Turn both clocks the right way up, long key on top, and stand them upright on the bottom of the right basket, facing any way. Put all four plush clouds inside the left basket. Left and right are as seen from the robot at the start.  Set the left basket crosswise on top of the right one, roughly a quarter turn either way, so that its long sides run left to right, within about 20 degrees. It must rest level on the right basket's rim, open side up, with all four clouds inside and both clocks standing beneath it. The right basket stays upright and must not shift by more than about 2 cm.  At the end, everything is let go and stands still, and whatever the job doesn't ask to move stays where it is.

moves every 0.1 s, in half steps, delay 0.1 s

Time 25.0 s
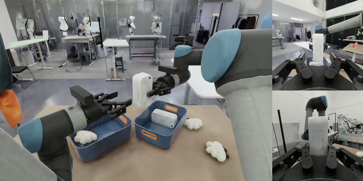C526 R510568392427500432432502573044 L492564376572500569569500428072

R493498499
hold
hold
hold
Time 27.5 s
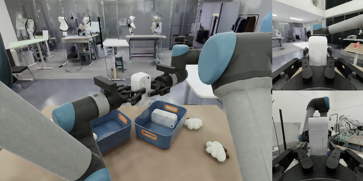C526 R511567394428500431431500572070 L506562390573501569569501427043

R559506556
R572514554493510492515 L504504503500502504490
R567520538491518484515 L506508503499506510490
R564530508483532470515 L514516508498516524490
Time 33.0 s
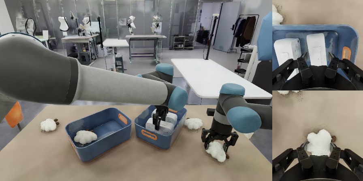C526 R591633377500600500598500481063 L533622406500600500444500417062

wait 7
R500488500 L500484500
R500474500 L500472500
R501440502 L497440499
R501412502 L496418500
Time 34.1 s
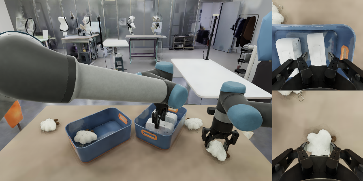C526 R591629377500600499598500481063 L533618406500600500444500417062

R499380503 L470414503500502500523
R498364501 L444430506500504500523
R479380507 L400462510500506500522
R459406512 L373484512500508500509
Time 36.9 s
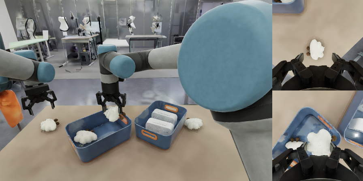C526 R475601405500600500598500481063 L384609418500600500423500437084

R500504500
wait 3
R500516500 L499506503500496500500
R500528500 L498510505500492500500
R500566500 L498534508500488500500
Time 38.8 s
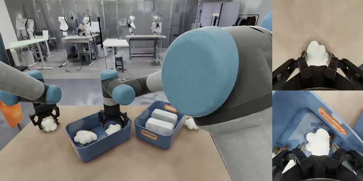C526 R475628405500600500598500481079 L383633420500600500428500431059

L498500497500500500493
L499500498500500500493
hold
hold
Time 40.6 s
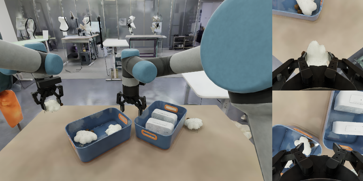C526 R504606410500600499589500454085 L402601419500600499435499424059

R643502525502540499500 L659498493500480500490
R643504525500540500500 L659500493502480499490
R643502525500540500500 L660502495502478499490
R643504525500540500500 L660502495500478500490
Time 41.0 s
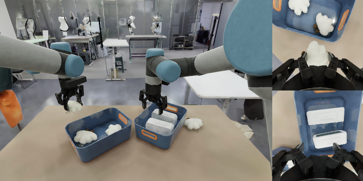C526 R530607415500600500575500434085 L431601417500600500446500416059

R643504525502542499500 L658502496500478500490
R643504525500540500500 L657502494500480500490
R643502525500540500500 L637504494500482500490
R643504525500540500500 L616504494500484500490
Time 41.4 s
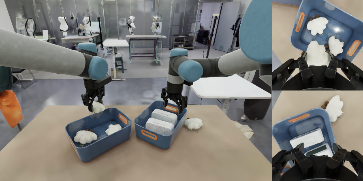C526 R556608420500600500556500417085 L459601416500600500457500410059

R642504523500540500500 L577504498500490500490
R642504523500540500500 L555502499500494500490
R622504521500534500500 L523502501
R604504517499530498500 L513500499
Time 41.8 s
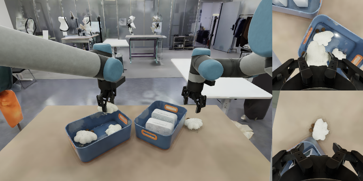C526 R582608424500600500533500406085 L470602416500600500462500408059

R569504512499520498500
R547502510500514500500
R520502507
R509504504
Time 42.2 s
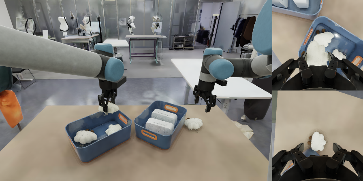C526 R592608425500600500524500403085 L470602416500600500462500408059

R501504502
R501504502
R501504502
hold
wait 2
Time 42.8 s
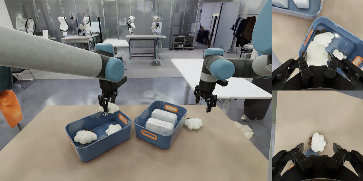C526 R592609425500600500524500403085 L470602416500600500462500408059

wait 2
R489504497 L500510500
R479506491 L500520500
R470528487 L500546500
R466546485 L497566499
R476576490 L497580499
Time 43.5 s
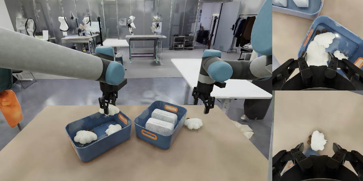C526 R588613424500600500523500403085 L470608416500600500462500408059

R487594493 L497578499
R498592497 L497560499
R497576495 L496542497
R498552497 L496520497500498500517
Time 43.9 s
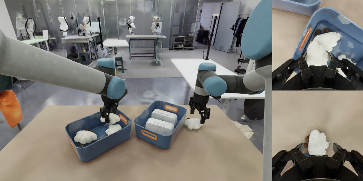C526 R586628424500600501523501403085 L470619416500600500462500408059

R498540497 L496508497500498500517
R498520497497500499469 L497502499500500500517
R497508495497500499469 L497502499500500500507
R498502497500500500470
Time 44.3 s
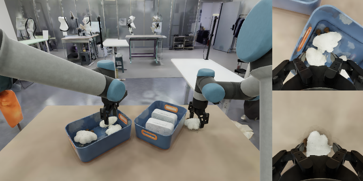C526 R586633423500600500523500403069 L470620416500600500462500407076

R496502497500498500485
R496502497500498500493
R498500497500498500493
R499500498500500500493
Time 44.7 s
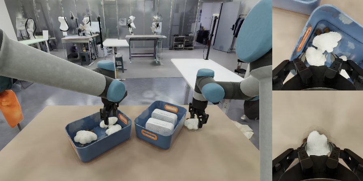C526 R586633423500600500524500403061 L470620416500600500463500407076

hold
hold
hold
hold
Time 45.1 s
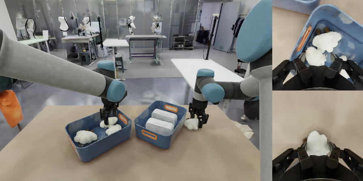C526 R586633423500600500524500403061 L470620416500600500463500407076

R500488500 L500486500
R502474499 L500472500
R505440497 L495442498
R508412498 L489418497
R512378498 L457418485500494500500
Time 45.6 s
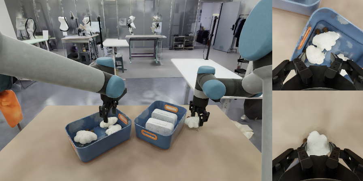C526 R587622422500600499524499403061 L468610415500600500463500407076

R515362498 L431434475500490500500
R496374493503502501490 L391458461500484500500
R475398489503506501490 L371470455500482500500
R430442478502510499490 L356480448500480500500
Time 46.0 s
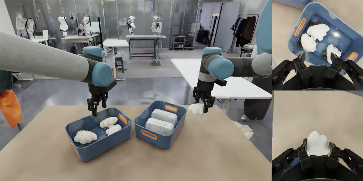C526 R586604421500600500523500403061 L452604409500600499470499404076

R398468470500514500490 L356480448502478499500
R366492461500518500490 L355480446502478499500
R356496457500520500490 L354480449500478500500
R350498454502520499490 L356482448500480500500
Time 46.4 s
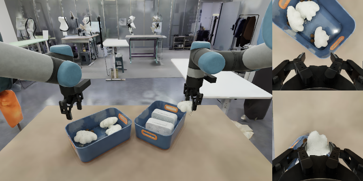C526 R564600414500600499512499401061 L425600399500600500484500401076

R350498454502520499490 L359484449500480500500
R350500454500520500490 L378486454500484500500
R350500454500520500490 L394486463500486500500
R351500456500520500490 L430490473500490500500
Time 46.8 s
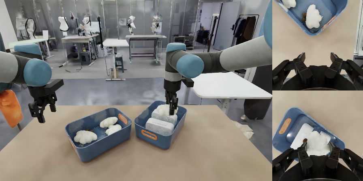C526 R533601405500600500498500400061 L400597391500600500496500400076

R349500456500520500490 L452494481500492500500
R349502456500520500490 L481498490
R349502456500520500490 L491500496
R349502456500520500490
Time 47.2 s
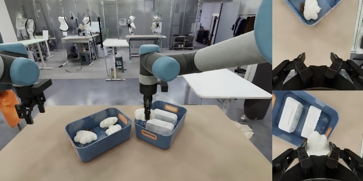C526 R509601397500600500487500401061 L396597389500600500498500400076

R349502456500520500490
R348504455500520500490
R348504455500520500490
R351502456500518500490
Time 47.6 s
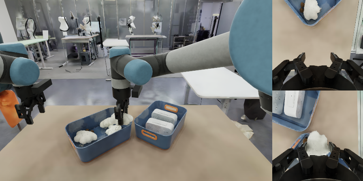C526 R478601388500600500474500404061 L396597389500600500498500400076

R354502456500518500490
R373502462500516500490
R390504468500516500490
R425504478500510500490
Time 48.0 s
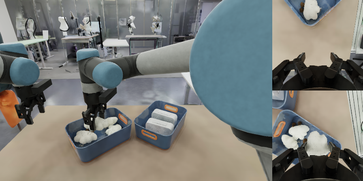C526 R458601382500600500465500406061 L396597389500600500498500400076

R448502486500508500490
R478502494
R490500499
hold
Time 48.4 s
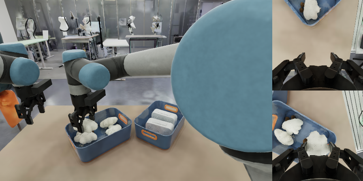C526 R452602380500600500462500408061 L396597389500600500498500400076

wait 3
R500512500
R500522500
R500550500
R500570500
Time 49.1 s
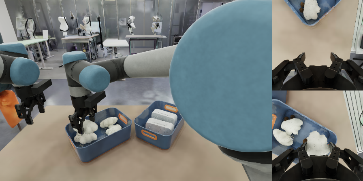C526 R451605380500600500462500408061 L396597389500600500498500400076

R499584498
R499584498
R501564497
R502546499
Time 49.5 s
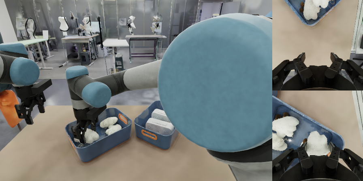C526 R451619380500600500462500408061 L396597389500600500498500400076

R502520499500500500517
R502510499500500500517
R502502499500500500517
R502500499500500500509
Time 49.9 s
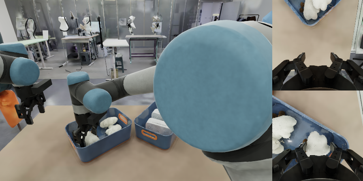C526 R451622380500600500462500408078 L396597389500600500498500400076

R502490499
R502478499
R502446499500498500500
R503422501
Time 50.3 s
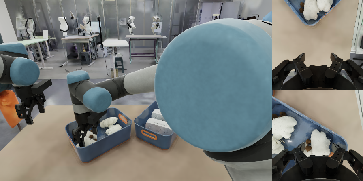C526 R452619380500600500462500408078 L396597389500600500498500400076

R512414500501484502460
R522424502503472501460
R538446502503448501460
R549466502504436500473
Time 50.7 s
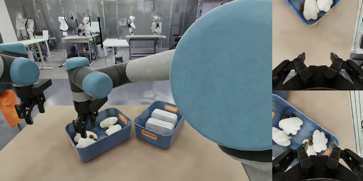C526 R455606380500600501477501403047 L396597389500600500498500400076

R558482502505424502488
R561482502505424502500
R561484502505424502500
R561484502505424502500
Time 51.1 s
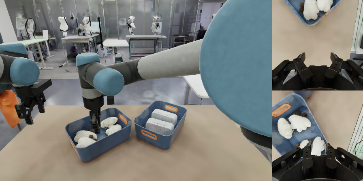C526 R465603380499600503526503403036 L396597389500600500498500400076

R551486501505436502500
R542486501504446503500
R528488500503466501500
R522492502503476501500
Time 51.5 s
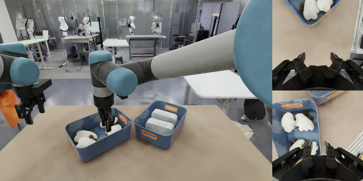C526 R473602380496600504558506419036 L396597389500600500498500400076

R510494501502490499500
R505496502
R501496502
hold
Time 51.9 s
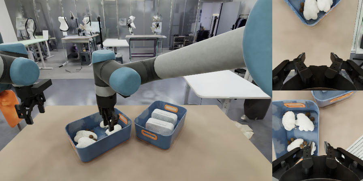C526 R474601380497600505562506422036 L396597389500600500498500400076

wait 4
R500510500
R498524501
R499556503500502500500
R497580504
